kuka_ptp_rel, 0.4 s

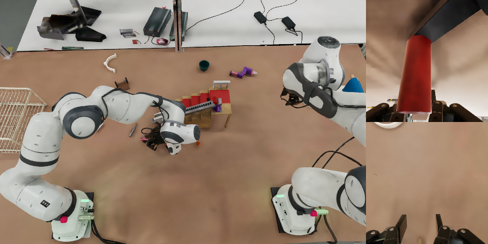R joints -12 -26 16 -144 8 119 82, 403 -484 286, 0 0 -100, -99 -12 1, 48. L joints -30 51 -38 -103 55 87 7, 333 188 20, 18 75 -64, -97 23 -1, 29. Camera -157 -10 1206, 44 0 -90, -2 -100 -1

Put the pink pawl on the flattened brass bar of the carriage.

R: GRIP(47.6)
L: GRIP(0.0)
